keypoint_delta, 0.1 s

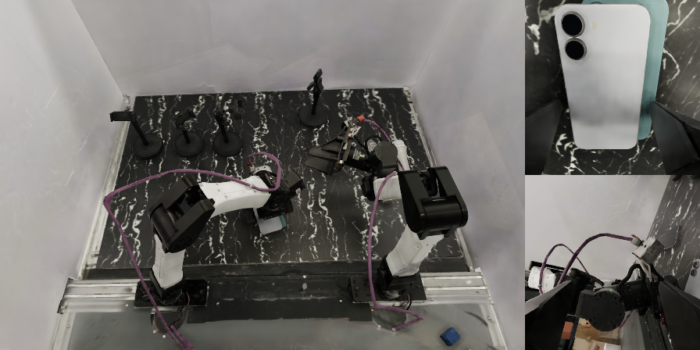R 124 750 502, -94 -8 34, 0 97 24, 90. L -7 937 409, -13 91 40, 96 1 30, 90. Camera 962, -2 86 51, 100 2 0

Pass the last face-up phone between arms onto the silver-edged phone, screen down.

R500500500500496499500504501 L500496500506500502497501499
